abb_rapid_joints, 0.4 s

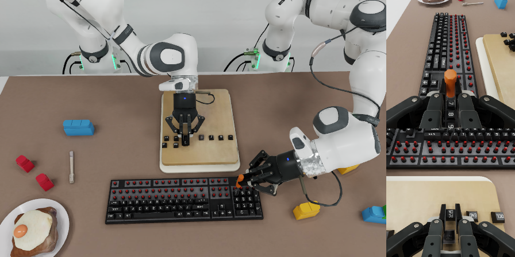R joints -10 27 56 -125 -102 132 120, 519 -19 54, 74 0 -67, 0 -100 0, 16. L joints 41 77 -82 -89 26 129 70, 699 139 121, 0 -82 -58, -100 0 0, 14. Camera 1059 -31 876, -58 4 -81, 4 100 2
T_ROB_R: MoveAbsJ [-9.9,26.6,55.6,-125.4,-102.1,131.9,120.1], vmax, fine, tool0;
T_ROB_R: g_MoveTo 15.9;
T_ROB_L: MoveAbsJ [41.0,77.2,-81.5,-88.9,25.8,128.8,70.1], vmax, fine, tool0;
T_ROB_L: g_MoveTo 13.6;

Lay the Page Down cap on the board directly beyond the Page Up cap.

T_ROB_R: MoveAbsJ [-9.1,27.4,55.1,-124.8,-102.0,131.5,120.0], vmax, fine, tool0;
T_ROB_R: g_MoveTo 13.2;
T_ROB_L: MoveAbsJ [41.2,77.2,-81.7,-89.1,25.8,128.6,70.1], vmax, fine, tool0;
T_ROB_L: g_MoveTo 0.0;
